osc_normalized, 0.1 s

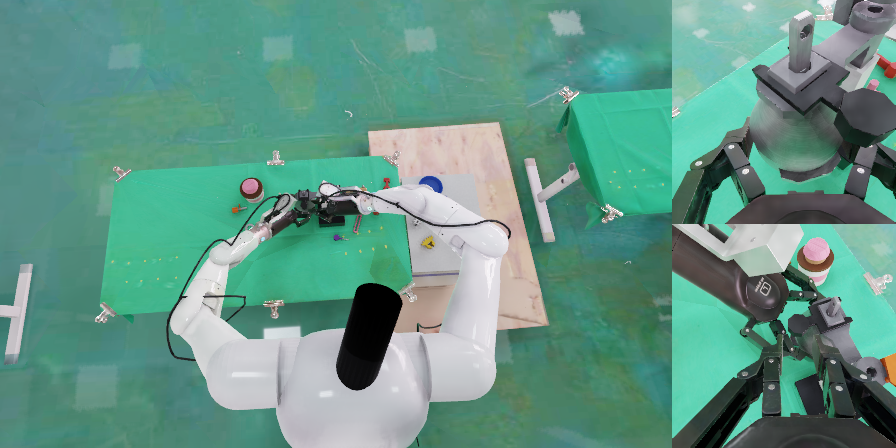R 494 90 237, 23 69 -68, 94 -35 -4, 29. L 551 126 134, 63 -55 -55, -67 -74 -2, 80. Camera 55 30 1415, 30 -1 -95, -3 -100 0

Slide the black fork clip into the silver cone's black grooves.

[0.000, 0.000, -0.002, 0.000, 0.000, 0.000, 0.39, -0.009, -0.012, -0.001, 0.002, 0.001, -0.008, -0.93]
